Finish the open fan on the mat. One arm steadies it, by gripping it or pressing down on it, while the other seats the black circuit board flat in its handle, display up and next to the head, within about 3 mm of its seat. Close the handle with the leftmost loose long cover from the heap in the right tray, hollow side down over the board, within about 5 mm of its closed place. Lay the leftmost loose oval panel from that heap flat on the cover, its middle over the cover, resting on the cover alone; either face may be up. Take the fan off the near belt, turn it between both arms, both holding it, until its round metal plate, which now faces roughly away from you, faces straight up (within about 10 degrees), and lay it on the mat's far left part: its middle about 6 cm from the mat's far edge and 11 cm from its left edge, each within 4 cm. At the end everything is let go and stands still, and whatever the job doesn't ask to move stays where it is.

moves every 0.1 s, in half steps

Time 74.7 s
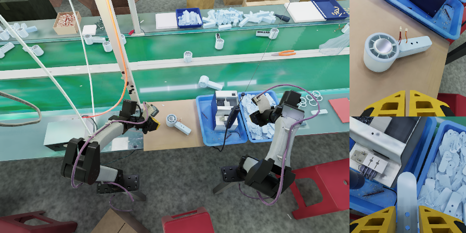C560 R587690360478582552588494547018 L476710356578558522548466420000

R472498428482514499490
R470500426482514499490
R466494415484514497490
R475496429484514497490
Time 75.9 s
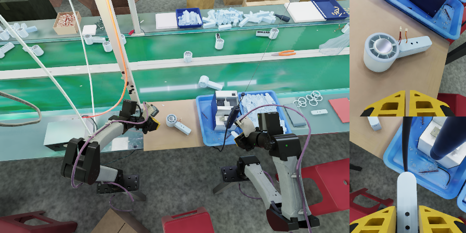C560 R563686328466585540577501564018 L476710356578558522548466420000

R453530466485492506490
R467532490487504504490
R457528517497510504490
R439522536507510505490
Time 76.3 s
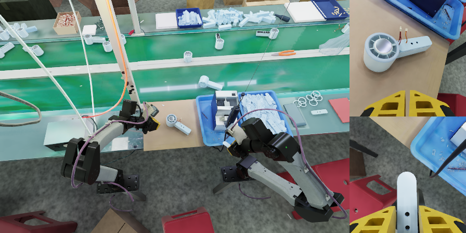C560 R556692321459588526567509574018 L476710356578558522548466420000

R421522546511504506490
R434512552511510506490
R430514557515512507490
R423516558519508507490
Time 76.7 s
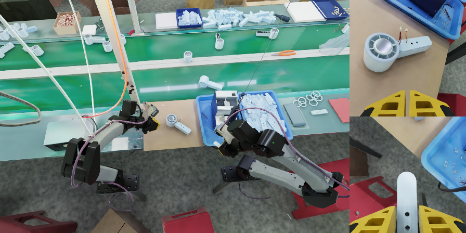C560 R546697323457587524564511576018 L476710356578558522548466420000

R411524556521504508490
R426516552519506507490
R427516561521508510490
R426518569523506510490
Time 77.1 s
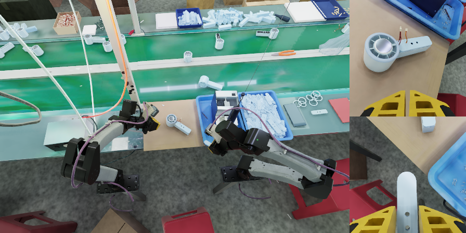C560 R537702327456586525561509579018 L476710356578558522548466420000

R419528574523504510490
R432520564521504508490
R435518570525500510490
R438518581526500513490
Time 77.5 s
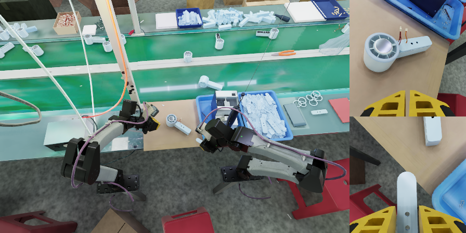C560 R528708333455585526560507580018 L476710356578558522548466420000

R434526590527500511490
R445520576523498510490
R443518574524496512490
R442518578524494516490
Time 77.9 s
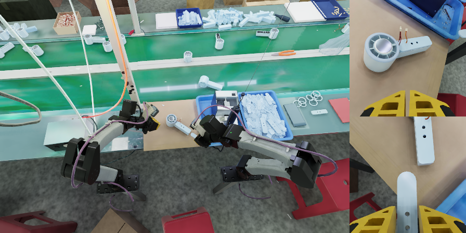C560 R523714341454584530560504580018 L476710356578558522548466420000

R439526583522494514490
R448522570520494512490
R447514562520494512490
R450508554518496511490
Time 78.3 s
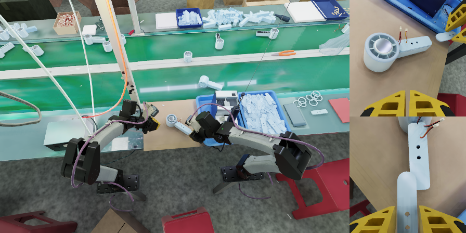C560 R517720349451581532557502582018 L476710356578558522548466420000

R455512551515498509490
R459508548513500508490
R462502544513500508490
R464496543513502508490
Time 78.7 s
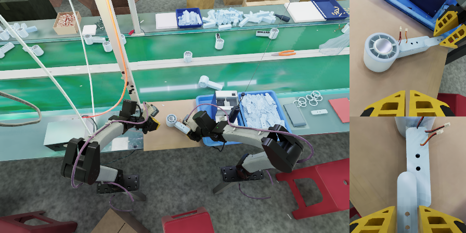C560 R513725353450580532556502583018 L476710356578558522548466420000

R465492541513502508490
R467488541513502508490
R464486543513502508490
R464486543513502508490
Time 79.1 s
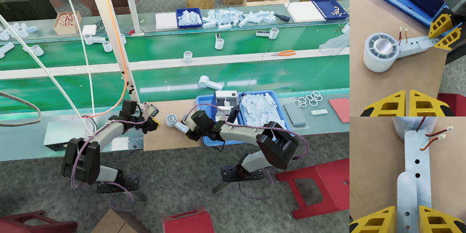C560 R511726354449580532555502583018 L476710356578558522548466420000

R469486539513502508490
R474486534513502508490
R476482533513504506490
R479484531511504506490
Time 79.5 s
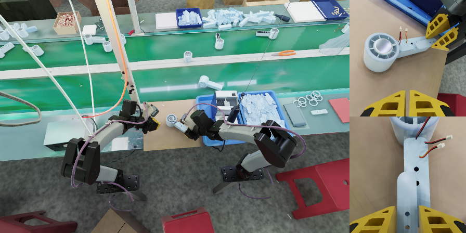C560 R510726355448579532555502583018 L476710356578558522548466420000

R481486529511504506490
R481486529511504506490
R484486526510504504490
R490488521508504501490
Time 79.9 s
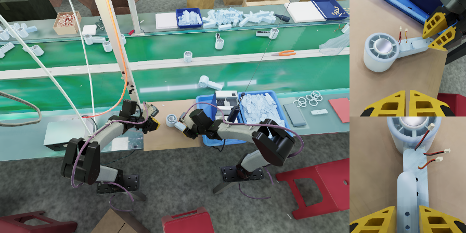C560 R508725357446577534555501583018 L476710356578558522548466420000

R496492513506502501490
R503500507
R506504503
R506506501
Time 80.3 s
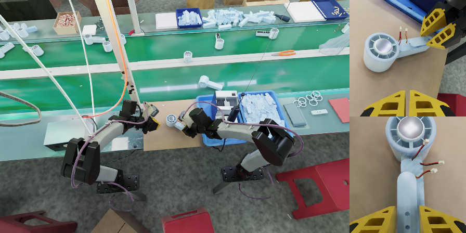C560 R507724359446576536555500583018 L476710356578558522548466420000

R506506499
R504506499
R505506497
R503504496
R503504496
R503504496
R503504496
R502508498
R502510502
R499512504
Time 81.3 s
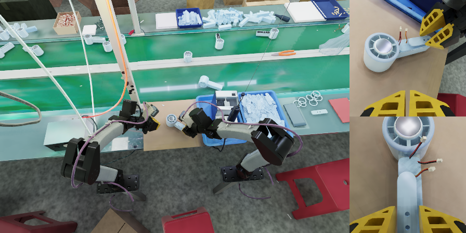C560 R507725359446576536556500583018 L476710356578558522548466420000

R499510506
R495508507502500500490
R494506509
R495502505
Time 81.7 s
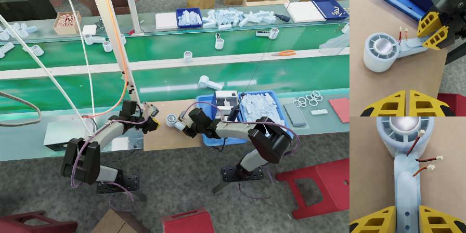C560 R507727360447577536556499583018 L476710356578558522548466420000

R495498505
R497498504
R497498504
hold
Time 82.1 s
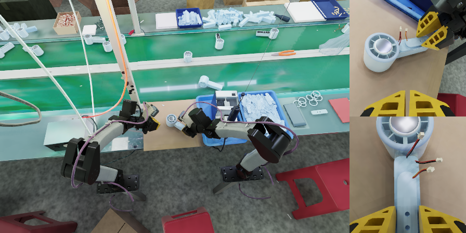C560 R507727360447577537556499583018 L476710356578558522548466420000

hold
hold
hold
hold
